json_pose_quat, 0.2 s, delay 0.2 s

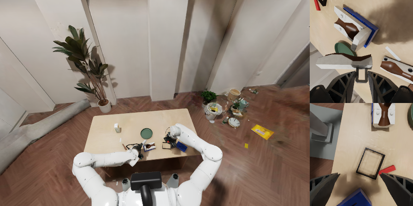R 447 -208 125, -1 18 -98, 97 24 4, 70. L 448 86 117, 67 -15 -73, -47 68 -57, 20. Camera -78 -30 1257, 68 -5 -73, -7 -100 0
{"right": {"position": [0.447, -0.208, 0.125], "rotation": [0.058, -0.615, -0.784, -0.068], "gripper": 0.070}, "left": {"position": [0.448, 0.086, 0.117], "rotation": [0.306, -0.343, 0.864, -0.207], "gripper": 0.020}}

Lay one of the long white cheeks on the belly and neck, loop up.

{"right": {"rotation": [0.057, -0.615, -0.783, -0.068]}, "left": {"position": [0.463, 0.050, 0.135], "rotation": [0.356, -0.242, 0.896, -0.111], "gripper": 0.000}}
